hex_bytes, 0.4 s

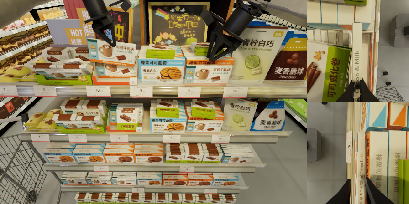R 193 173 494, -42 90 10, -1 -11 99, 20. L -138 142 537, 30 95 4, 1 3 -100, 6. Base. Head 0 36. Camera 281, 0 59 81, 100 0 0

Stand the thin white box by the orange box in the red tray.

8037C07FE80D804807C798098027F48038087FBFB4800800800800800
